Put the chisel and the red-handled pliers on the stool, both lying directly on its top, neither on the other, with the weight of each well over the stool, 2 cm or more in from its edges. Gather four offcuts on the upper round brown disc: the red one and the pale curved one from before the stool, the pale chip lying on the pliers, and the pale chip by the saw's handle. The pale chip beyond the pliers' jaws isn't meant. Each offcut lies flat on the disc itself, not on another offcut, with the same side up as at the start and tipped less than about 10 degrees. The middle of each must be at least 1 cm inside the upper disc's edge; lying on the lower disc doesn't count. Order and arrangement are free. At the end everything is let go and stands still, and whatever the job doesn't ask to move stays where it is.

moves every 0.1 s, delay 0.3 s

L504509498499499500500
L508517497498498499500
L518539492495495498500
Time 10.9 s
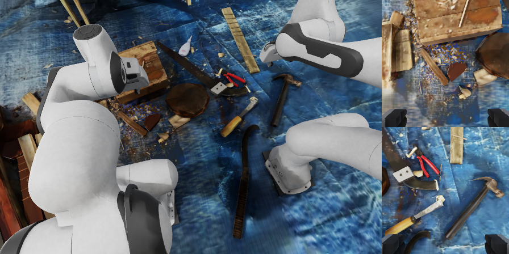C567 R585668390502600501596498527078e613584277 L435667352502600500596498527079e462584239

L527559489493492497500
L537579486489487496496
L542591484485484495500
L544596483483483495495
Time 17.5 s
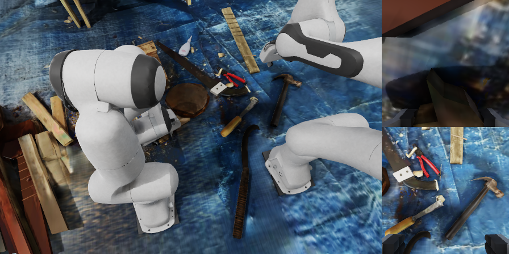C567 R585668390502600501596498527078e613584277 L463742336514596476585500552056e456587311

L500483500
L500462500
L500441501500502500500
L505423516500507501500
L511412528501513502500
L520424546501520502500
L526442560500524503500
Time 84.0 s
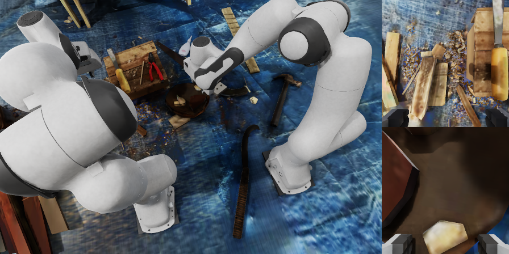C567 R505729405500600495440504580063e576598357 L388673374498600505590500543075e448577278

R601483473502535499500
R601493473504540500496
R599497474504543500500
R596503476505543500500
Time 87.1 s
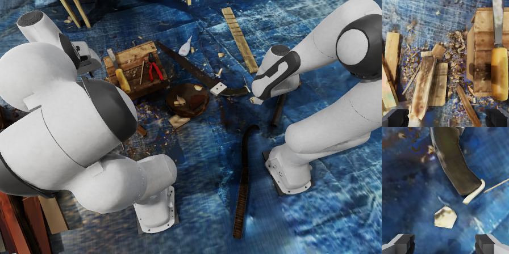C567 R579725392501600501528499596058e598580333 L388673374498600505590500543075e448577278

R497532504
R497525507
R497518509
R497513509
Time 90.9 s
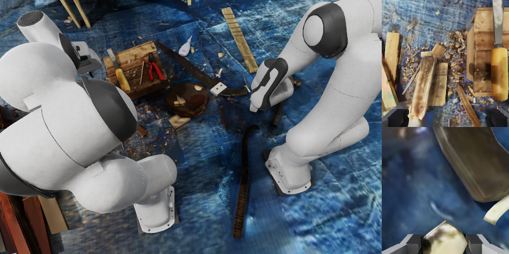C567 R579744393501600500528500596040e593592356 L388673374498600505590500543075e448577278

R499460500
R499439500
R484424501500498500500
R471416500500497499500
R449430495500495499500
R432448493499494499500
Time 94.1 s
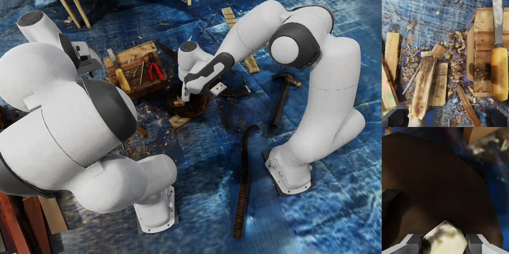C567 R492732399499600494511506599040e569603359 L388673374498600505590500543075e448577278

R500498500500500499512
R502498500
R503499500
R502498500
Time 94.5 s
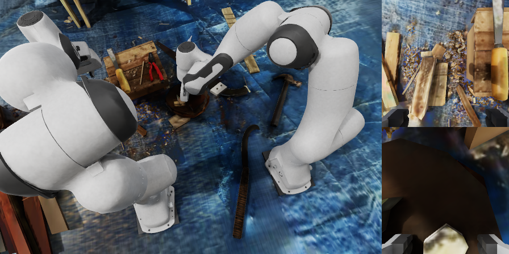C567 R490732399498600495510505599061e568604359 L388673374498600505590500543075e448577278

R501498499
R501498499
R501498499
hold
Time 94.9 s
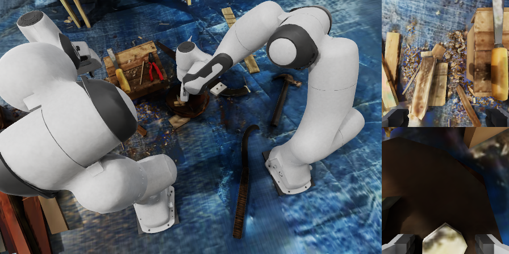C567 R490732399499600495510505599059e567604358 L388673374498600505590500543075e448577278

hold
hold
hold
hold
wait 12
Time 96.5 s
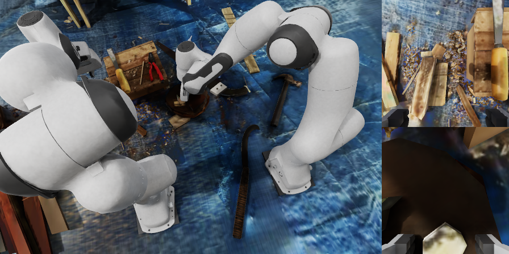C567 R490732399499600495510505599059e568604358 L388673374498600505590500543075e448577278

hold
R501494499
R501487499
R501471499
R501457499
R504441491499500501520
R506431483499500501520
R510437472499499501509
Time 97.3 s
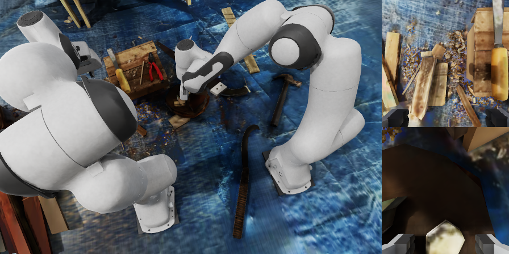C567 R490728399500600496510504599059e569601356 L388673374498600505590500543075e448577278

R514447465
R514465467
R513479473
R510491484
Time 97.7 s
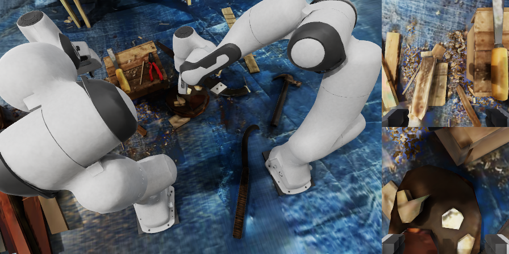C567 R490709395500600496512504599077e575592348 L388673374498600505590500543075e448577278

R506497493498499502500
R502500499497499502500
R500501502497499503500
R498500502498499503500
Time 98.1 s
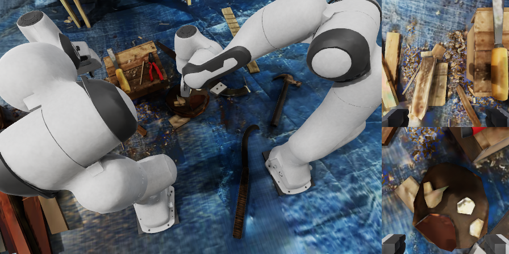C567 R493701387501600497511503599076e579586339 L388673374498600505590500543075e448577278

R498500501498498503500
R497500501498499502500
R497500500
R497500501
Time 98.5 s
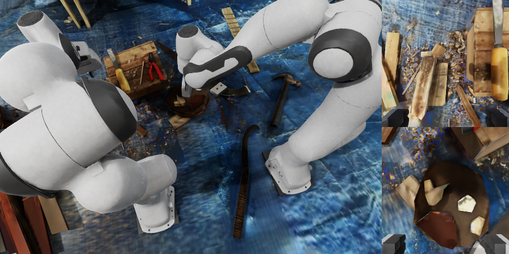C567 R494701387501600496511504599076e580586338 L388673374498600505590500543075e448577278

R498501501
R498501501
R498501501
R498501501
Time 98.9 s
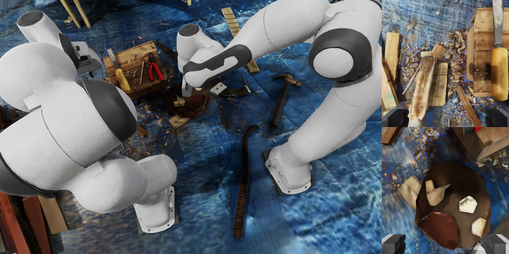C567 R494701387500600494511506599076e580586338 L388673374498600505590500543075e448577278

hold
hold
hold
hold
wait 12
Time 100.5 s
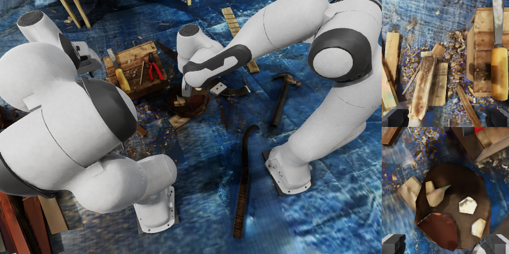C567 R494701387500600494511506599076e580586338 L388673374498600505590500543075e448577278

hold
hold
hold
hold
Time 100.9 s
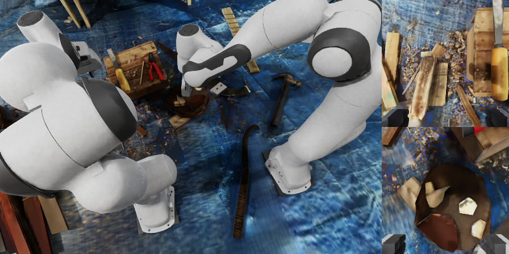C567 R493702387499600494511506599076e579586339 L388673374498600505590500543075e448577278

hold
hold
hold
hold
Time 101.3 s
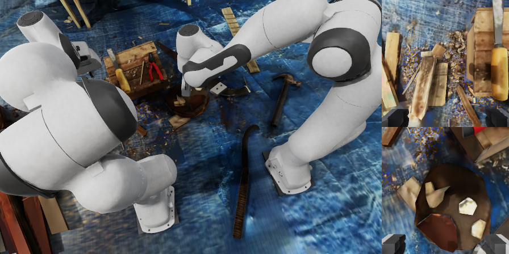C567 R493702387499600494511506599076e579586339 L388673374498600505590500543075e448577278

done
